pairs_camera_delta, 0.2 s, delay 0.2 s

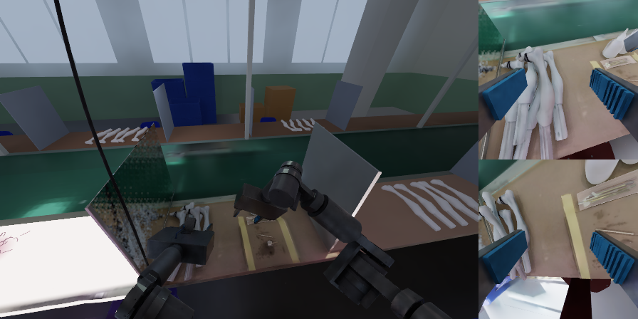R 26 210 600, -32 61 72, 93 35 12, 74. L -136 225 543, 7 5 100, 99 7 -7, 73. Base. Camera 640, 1 -82 -57

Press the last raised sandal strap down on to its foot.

done
